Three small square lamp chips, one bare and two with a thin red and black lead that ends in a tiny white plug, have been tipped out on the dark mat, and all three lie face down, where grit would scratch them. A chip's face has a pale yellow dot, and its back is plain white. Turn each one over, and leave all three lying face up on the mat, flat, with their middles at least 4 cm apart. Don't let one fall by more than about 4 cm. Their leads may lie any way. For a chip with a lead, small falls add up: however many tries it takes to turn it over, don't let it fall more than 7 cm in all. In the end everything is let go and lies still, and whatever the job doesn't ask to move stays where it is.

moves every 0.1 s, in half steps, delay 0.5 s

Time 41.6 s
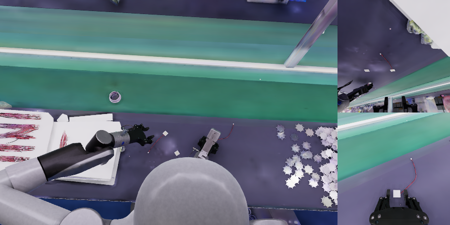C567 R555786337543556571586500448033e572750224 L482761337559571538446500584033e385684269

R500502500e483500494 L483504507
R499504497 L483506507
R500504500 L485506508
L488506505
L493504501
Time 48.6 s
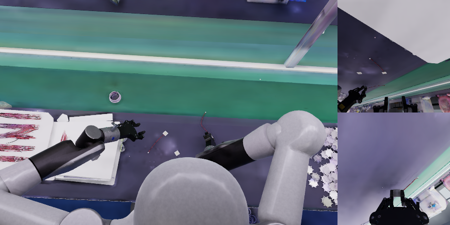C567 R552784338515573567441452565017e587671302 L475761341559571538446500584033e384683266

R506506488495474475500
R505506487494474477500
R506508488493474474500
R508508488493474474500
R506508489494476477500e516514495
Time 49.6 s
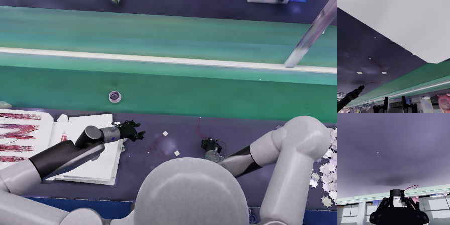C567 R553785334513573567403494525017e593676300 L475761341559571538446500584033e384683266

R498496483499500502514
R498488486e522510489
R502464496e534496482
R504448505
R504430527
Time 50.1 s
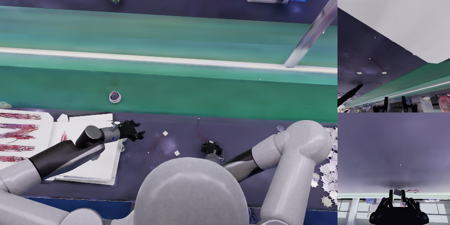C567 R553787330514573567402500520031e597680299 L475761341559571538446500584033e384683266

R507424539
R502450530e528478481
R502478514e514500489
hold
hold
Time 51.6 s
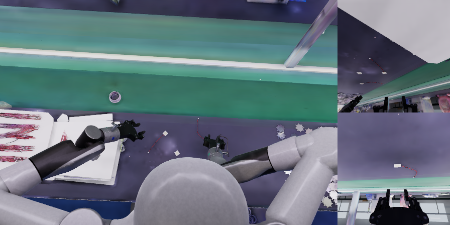C567 R553772333513573567402499520034e606673293 L475761341559571538446500584033e384683266

hold
hold
hold
hold
hold
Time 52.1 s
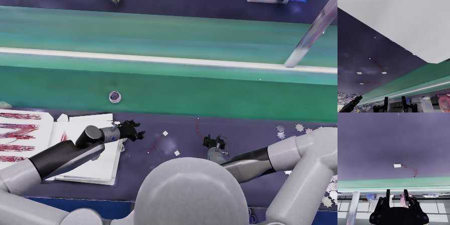C567 R553772333513573567402499520034e606673293 L475761341559571538446500584033e384683266

done
